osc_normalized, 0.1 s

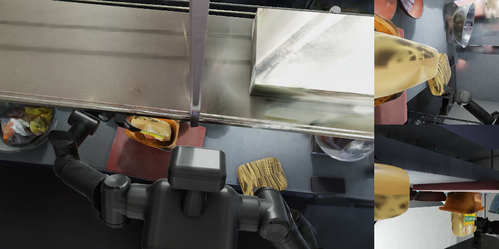R 125 -283 33, 65 76 -3, 1 3 100, 55. L 359 268 174, -18 -94 -28, -98 19 0, 59. Camera -38 3 1416, 31 4 -95, 11 -99 -1

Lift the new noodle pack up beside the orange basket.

[0.000, 0.000, 0.000, 0.000, 0.000, 0.000, 0.12, 0.000, 0.000, 0.000, 0.000, 0.000, 0.000, -0.73]
